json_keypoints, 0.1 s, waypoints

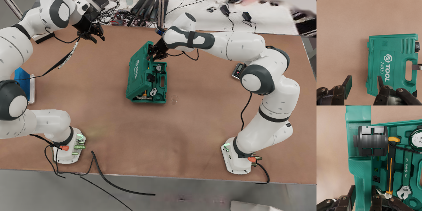R 468 46 254, -12 56 -82, 2 -82 -57, 30. L 471 326 391, 14 -37 -92, 5 -93 37, 49. Camera -257 -22 1172, 41 0 -91, 5 -100 2
{"right": {"points": [482.8, -22.2, 351.6, 467.7, 66.2, 268.0, 468.9, 24.8, 239.2]}, "left": {"points": [454.8, 370.2, 501.5, 473.3, 294.4, 404.0, 469.7, 358.4, 378.1]}}

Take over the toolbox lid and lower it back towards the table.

{"right": {"points": [483.6, -15.2, 355.5, 468.0, 74.2, 272.9, 469.4, 32.3, 243.2]}, "left": {"points": [447.6, 362.9, 498.5, 467.4, 285.1, 402.6, 463.9, 349.7, 375.3]}}
